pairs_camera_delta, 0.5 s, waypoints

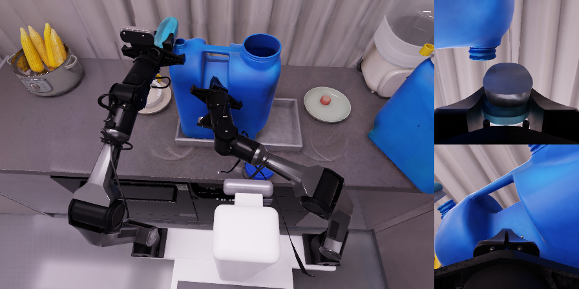R -9 -190 748, -14 -80 58, 85 20 48, 0. L -146 -288 665, 23 -83 51, -97 -19 12, 40. Camera 857, -1 -52 -85

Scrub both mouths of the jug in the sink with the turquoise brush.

R: position x=-1 y=+7 z=+15 rotation rx=-1.6 ry=+1.7 rz=+0.1 | L: position x=-72 y=+55 z=+38 rotation rx=-2.2 ry=-4.8 rz=-8.7 grip=-40
